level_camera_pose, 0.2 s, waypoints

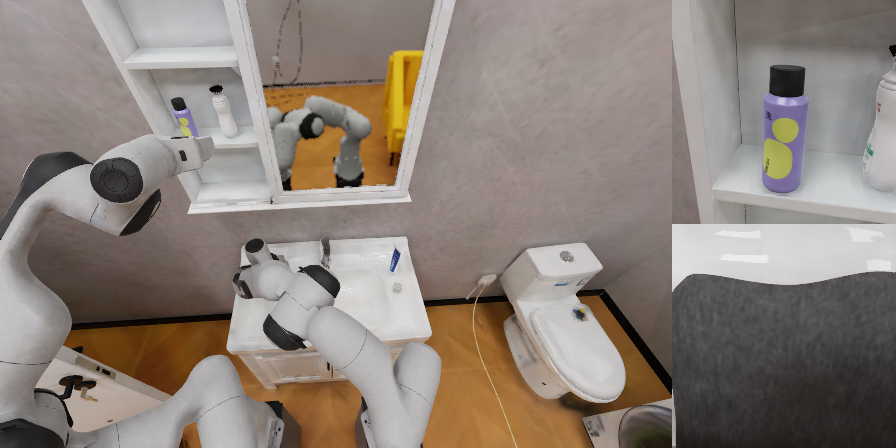R -305 1113 653, -1 99 11, 99 0 13, 61. L -392 393 594, -19 38 91, 98 0 20, 63. Camera 1116, 0 76 66, 100 0 0
R424778413499599511599500513061 L402598398481538591598500520063

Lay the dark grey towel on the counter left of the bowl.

R417777418496599513599502514021
